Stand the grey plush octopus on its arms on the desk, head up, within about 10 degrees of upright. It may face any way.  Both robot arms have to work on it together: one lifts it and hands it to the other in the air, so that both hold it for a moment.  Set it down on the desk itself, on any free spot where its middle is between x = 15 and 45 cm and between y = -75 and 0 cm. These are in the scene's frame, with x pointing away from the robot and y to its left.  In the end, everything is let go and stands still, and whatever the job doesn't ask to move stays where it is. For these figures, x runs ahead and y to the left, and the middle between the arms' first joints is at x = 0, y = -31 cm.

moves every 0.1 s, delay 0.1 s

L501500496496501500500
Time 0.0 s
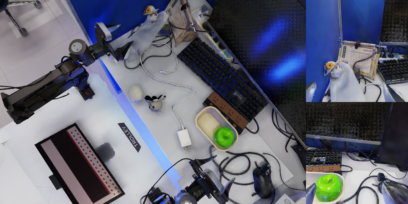C575 R562697244581505559559489420088 L474693371582501557557499418088

L502500493492502500500
L504497484483503501500
L506497477474503501500
L507499472469502503500
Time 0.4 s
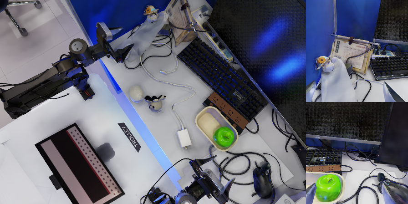C575 R562697244581505559559489420088 L477692364585512551552483416088

L506503473468500505500
L505503472469498507500
L505503471469496508500
L506503469470494510500
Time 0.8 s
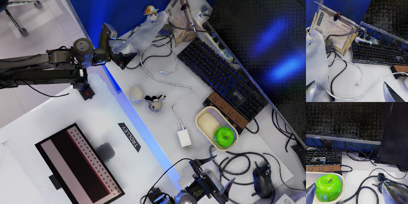C575 R562697244581505559559489420088 L481693352584538538552457427088

L506503467470492512500
L507504465472489514500
L508504462474488516500
L509506458478485518500
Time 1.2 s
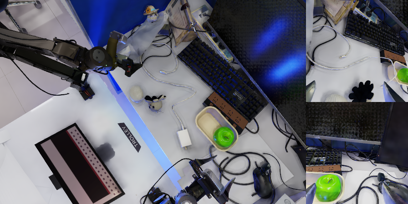C575 R562697244581505559559489420088 L485694336572565525567446449088

L509507455481483520500
L511511450488479521500
L512514445493477522500
L514522444503476518500
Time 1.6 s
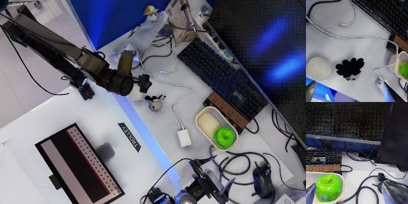C575 R562697244581505559559489420088 L491698315545586525589462474088

L514528446510477513500
L513535464516481505500
L512538481518486499500
L508528498513492497500
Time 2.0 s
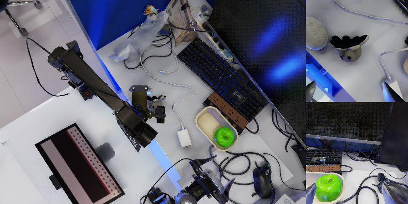C575 R562697244581505559559489420088 L497713297527585546596475490088

L505517504506497497500
L503504507502499498500
L502499506
L500497505
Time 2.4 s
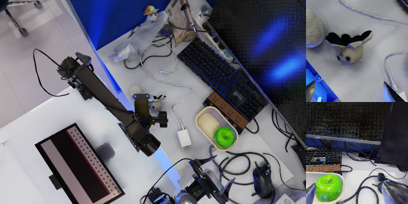C575 R562697244581505559559489420088 L498718296527583549596473493088

L499497505
L499497505
L499497505
L499497505
L499498503
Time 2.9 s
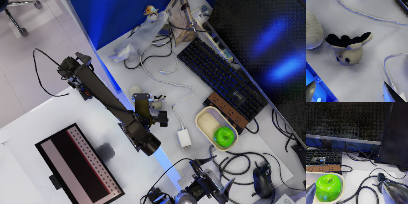C575 R562697244581505559559489420088 L498718297527582550596473492088

L500498502
hold
hold
hold
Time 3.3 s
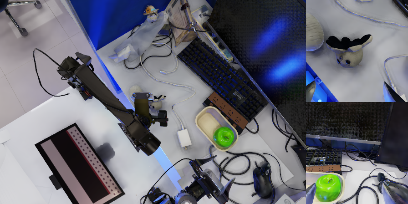C575 R562697244581505559559489420088 L498717298527582551596473492088

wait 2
L500507505501500499489
L501514511501500499489
L505525519501501499493
L510533523
L512531519
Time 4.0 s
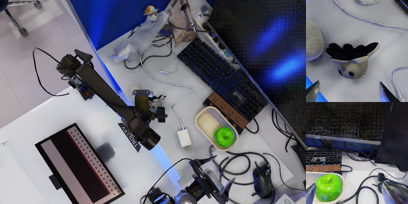C575 R562697244581505559559489420088 L498726305527581552596474491078

L513526513
L510518507
L506514505
L503508502
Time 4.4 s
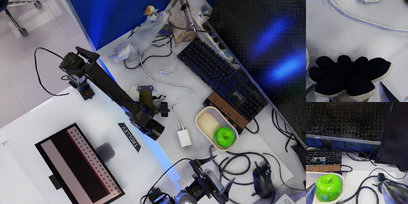C575 R562697244581505559559489420088 L501733309528581551596473491078

L502505500
L501503499
L501503500
L501502500
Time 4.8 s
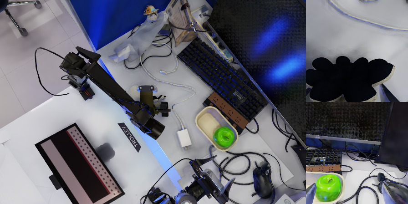C575 R562697244581505559559489420088 L502733310528581551596472491078

L501502499
hold
hold
hold
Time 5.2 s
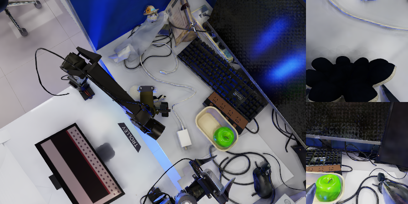C575 R562697244581505559559489420088 L502734310528581551596473490078

hold
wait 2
L500500500500500500460
L500500500500500500460
L500500500500500500460
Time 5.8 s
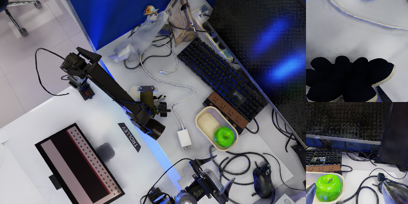C575 R562697244581505559559489420088 L502734309528581551596473490047

L499500500500500500460
L500500500500500500460
L500500500500500500460
L500500501500500500460
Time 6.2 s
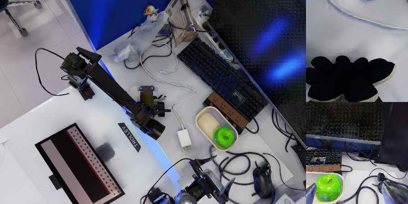C575 R562697244581505559559489420088 L502734309528581551596473490046

R496494504501499502500 L500493501
R492488509502498505500 L500487500
R479477521506493513500 L500471500496501499490
R469472531509490521500 L501458501492502498490
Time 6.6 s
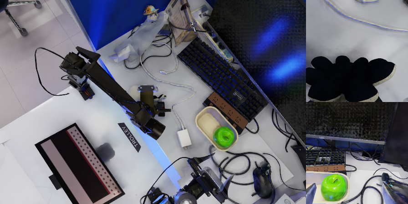C575 R558693248577509563564495423088 L502729310529581551595472491046

R462477536510488526500 L503451501483505497490
R461485537510489528500 L504452500476508496490
R461490538510490528500 L507453501472510495490
R460490540511490528500 L510455499470511494490
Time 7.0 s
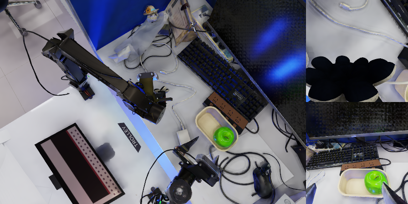C575 R541686264557524578574526438088 L504710311537589526593463494046

R460491541511489528500 L515456500470511494490
R459491543512488529500 L520455501470511493490
R459491546513488529500 L524464503473511493490
R459491549513487529500 L526471504475511493490
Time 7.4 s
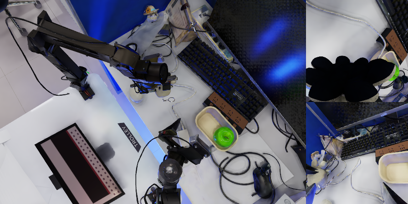C575 R526686281535532588567557453088 L511696315545589491589455501046

R466493547512488526500 L521482502481509494490
R472493544512489524500 L516490499487507495490
R484493533510493516500 L509494495492505497490
R492493524507496509500 L506494494495504497490
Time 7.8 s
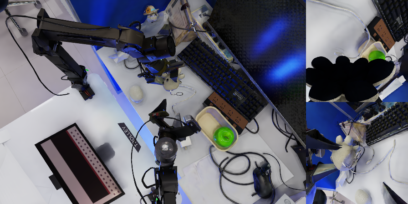C575 R515688297513531594553578467088 L517693317546585474588453504046

R498491512505499503500 L504494495497503497490
R499491505503500501500 L503494495498502497490
R500492502 L503494495498502497490
R500494501 L503495496498502498490
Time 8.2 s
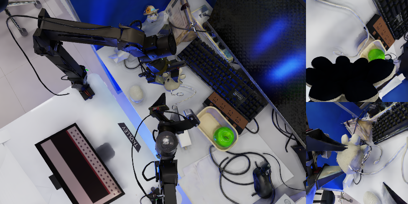C575 R515687300513528595551580469088 L517692317547584473588452504046

R500496501 L502495496498502498490
R500496501 L501497498
R500496501
R500497501
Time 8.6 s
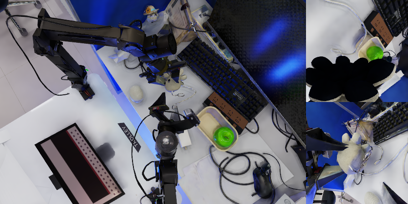C575 R515686300513528595551581470088 L518691316548583470587451503046

R500498500
hold
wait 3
R503501506501500500492
R505503513500500500492
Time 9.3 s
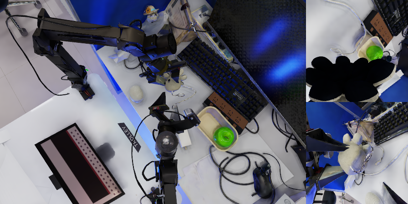C575 R515686301513527595551581470085 L518691316548583470587451503046

R507507523500499500495
R508508530
R506507528
R504504524
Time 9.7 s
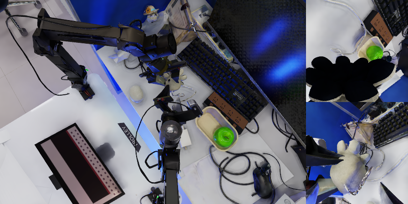C575 R518690310513528595550581469081 L518691316548583470587451503046

R502502516
R501502510
R500500505
R500500502
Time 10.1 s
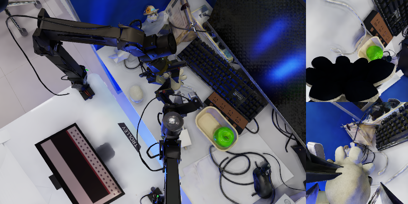C575 R519690315513527595550581470081 L518691316548583470587451503046

hold
hold
hold
R500501500500500499460
R500501500500500499460
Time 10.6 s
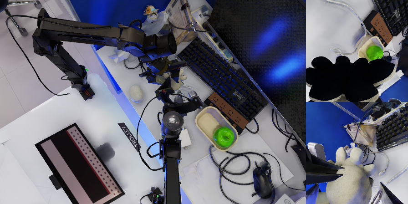C575 R519690315512527596550581471068 L518691316548583470587451503046

R500501500500500500460
R500502500499500500460
R500502500499500500460
R500502500499500500460
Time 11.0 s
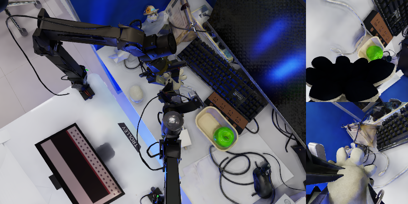C575 R519690315513527596551581471046 L518691316548583470587451503046

R500502500499500500460
hold
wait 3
L501500500500500500535
L500500500500500500535
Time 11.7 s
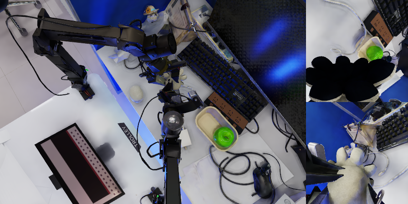C575 R519690315512527595551581470046 L518691316548583470587451503050

L500500499500500500529
R500496500 L500500500500500500509
R500496500
R500496500
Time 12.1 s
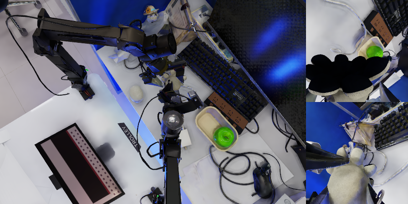C575 R519691315512529595551580469046 L518691316548583470587451503079

R500496500
R500497500 L494491504
R500498500 L488482507
L475470516
L464466522
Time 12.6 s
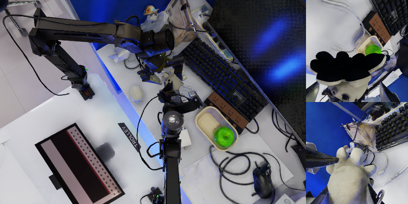C575 R519690315512528595551581470046 L514685319549582470586450503079

R496500500497499500490 L455472529505501500500
R492501499493498500490 L453480531511503498500
R482506497482496500490 L452490535518505496500
R475512495473494501490 L452497538523506495500
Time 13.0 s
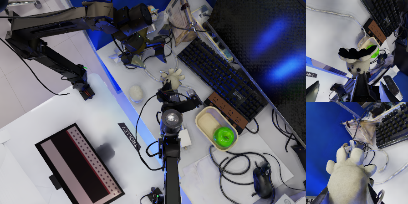C575 R515689315509535593552578466046 L498674331553582478583445496079

R475524493468493501490 L452504540526507494500
R479535491465494500490 L453508541527507493500
R484541489465493500490 L459511536524507494500
R487539489466493501490 L466511532522507495500
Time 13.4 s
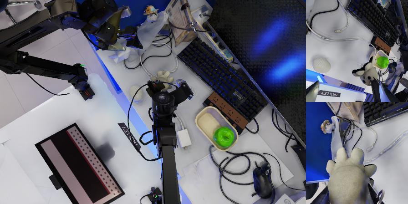C575 R507696314501567574555561443046 L479675346561579501577441474079

R492539490466493501490 L479509522516506496500
R494539490466492500490 L488506513511506497500
R497538489466492500490 L496503506505504498500
R498537488466492500490 L500502502
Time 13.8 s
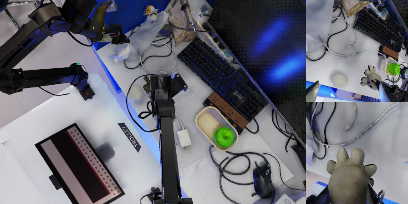C575 R504709313495591542561536429046 L473677353565575510572443461079

R499540487473494501490 L502501500
R499543487480495501490
R499538490489497500490 L501502500
R499533494495498500490 L501502500
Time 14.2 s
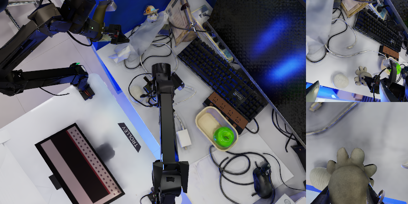C575 R504723311493598518565518426046 L473677353565575510572443460079

R500523496
R500517497
R500511496
R500509495
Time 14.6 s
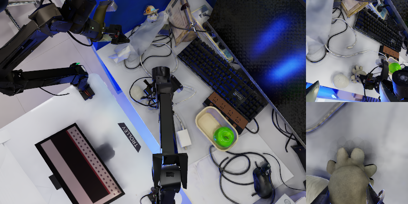C575 R504729311493598519565519426046 L473677353565575510572443460079

R500507495
R500505495
R500504494497500500490
R500504494497500500490
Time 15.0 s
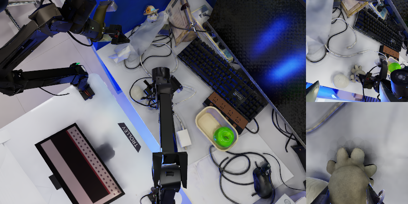C575 R504730311493598519565519426046 L473677353565575509572443460079

R500504494497500500490
R500503495
R500502496
R500501497
R500501498
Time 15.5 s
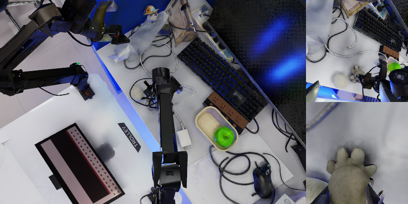C575 R504730310493598517565517426045 L473677353565575509572443460079

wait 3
R500501499499500500535
R500501499499500500535
R500500499500500500530
R500498502501500500511
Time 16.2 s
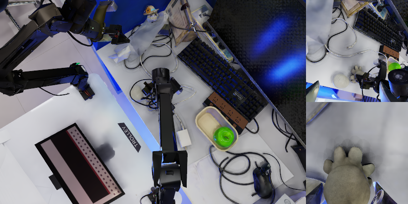C575 R504731309493599515565516426078 L473677353565575509572443460079

R500498503
R500497504
R500498503
hold
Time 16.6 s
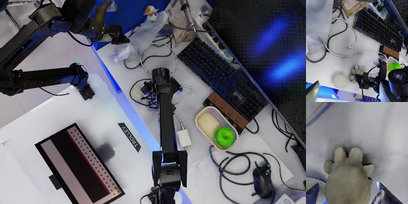C575 R504731309493599515565516426080 L473677353565575509572443460079

R501484498
R502469495
R503451491
R504443487
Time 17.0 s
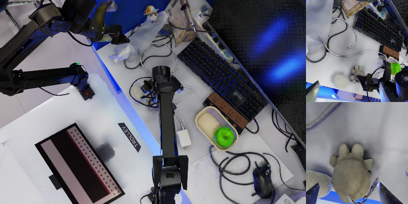C575 R505721309493598517565518426080 L473677353565575509572443460079

R503463489
R501487492
R500502495
R500503497
